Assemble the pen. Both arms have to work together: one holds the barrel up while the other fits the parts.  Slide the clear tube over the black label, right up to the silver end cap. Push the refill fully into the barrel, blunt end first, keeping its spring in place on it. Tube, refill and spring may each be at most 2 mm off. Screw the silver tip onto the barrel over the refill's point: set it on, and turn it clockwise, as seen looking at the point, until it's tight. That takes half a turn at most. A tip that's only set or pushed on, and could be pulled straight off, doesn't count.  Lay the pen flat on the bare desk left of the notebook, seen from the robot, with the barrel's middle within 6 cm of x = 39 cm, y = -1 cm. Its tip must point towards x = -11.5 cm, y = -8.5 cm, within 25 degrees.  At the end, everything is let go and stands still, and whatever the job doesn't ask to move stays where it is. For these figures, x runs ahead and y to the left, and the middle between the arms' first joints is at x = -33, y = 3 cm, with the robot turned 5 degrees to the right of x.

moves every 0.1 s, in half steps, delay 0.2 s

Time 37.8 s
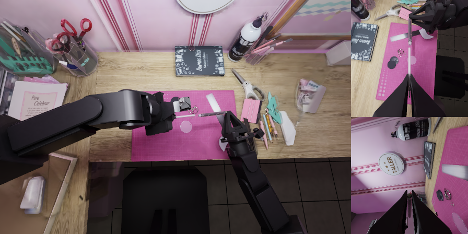C579 R547620279476498597483599497009e597611165 L500609271553584508514500401004e403557241

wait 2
L503502500
L507504499
L510508500
L510510500
L507510499
L507506499
L504506499
L504504499
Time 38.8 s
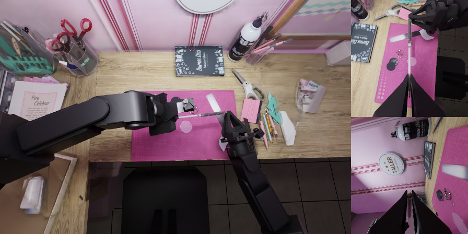C579 R547620279476498597483599497009e597611165 L503611271553584508514500401004e405558241

L503504500
L504502502
L507502502
L510502503
L506502501
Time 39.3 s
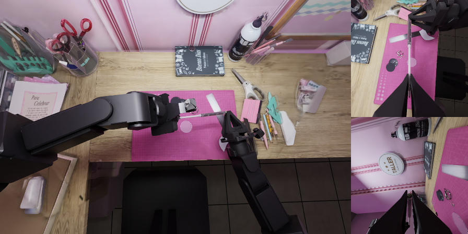C579 R547620279476498597483599497009e597611165 L504612271553584508514500401004e406558242

hold
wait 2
L503500500500500500509
L508500501
L521502504
L532504505
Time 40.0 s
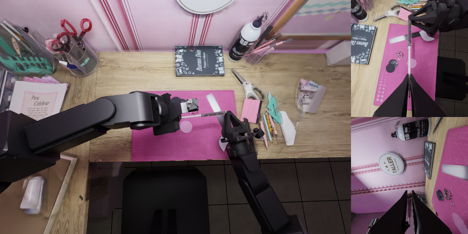C579 R547620279476498597483598497009e597611165 L505612271553584508514500401004e408559242

L538506506
L535506505
L529506505
L521504504
L518504503
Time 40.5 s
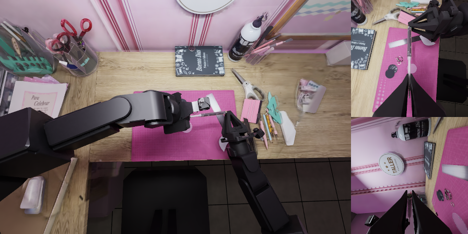C579 R547620279476498597483598498009e597611165 L513613272553584508514500401004e414559244

L515504503
L515504503
L515504503
L515504503
L512502503
